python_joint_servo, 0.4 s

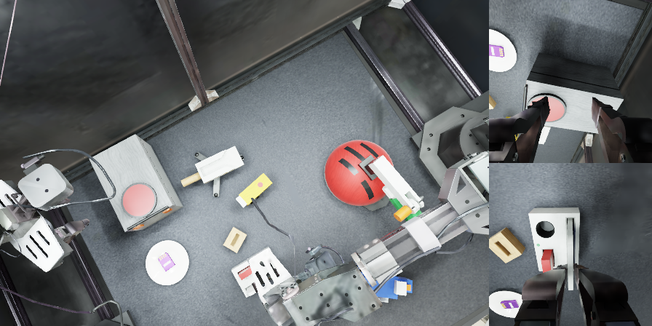R joints 2 37 -25 -1 69 -176, -7 93 80, 0 17 -99, -100 2 0, 5. L joints 69 -13 22 -11 69 55, 294 312 192, 6 -25 -96, 97 23 0, 44. Camera 131 52 753, 15 -8 -99, -51 -86 0
right.servo_j([0.030, 0.646, -0.443, -0.024, 1.203, -3.069])
right.gripper.move(0.005)
left.servo_j([1.196, -0.221, 0.392, -0.198, 1.200, 0.966])
left.gripper.move(0.044)

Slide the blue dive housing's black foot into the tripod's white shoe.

right.servo_j([0.041, 0.609, -0.449, -0.032, 1.255, -3.018])
right.gripper.move(0.024)
left.servo_j([1.143, -0.205, 0.365, -0.149, 1.208, 1.004])
left.gripper.move(0.045)
